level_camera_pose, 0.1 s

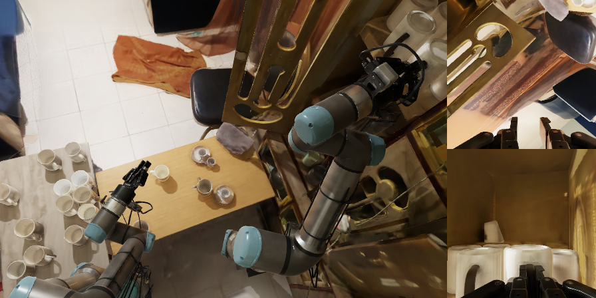R 512 497 443, 86 -10 51, 51 -1 -86, 13. L -161 1128 407, 47 0 88, -60 73 32, 30. Camera 1512, 12 91 39, 99 -13 0
R628624361586490551551499414013 L460782352547500588440573532030

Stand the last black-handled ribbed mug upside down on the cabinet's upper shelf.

R628624361586490551551500414000
